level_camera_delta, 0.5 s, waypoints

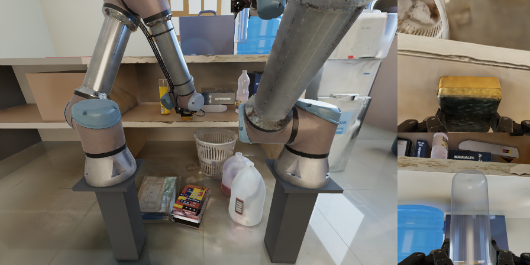R 187 -185 859, -7 31 95, -100 0 -7, 53. L -83 313 1055, -6 76 64, -99 1 -11, 60. Camera 333, 0 38 92, 100 1 0

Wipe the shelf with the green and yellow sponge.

R500500500500500500460 L452504499499492501459
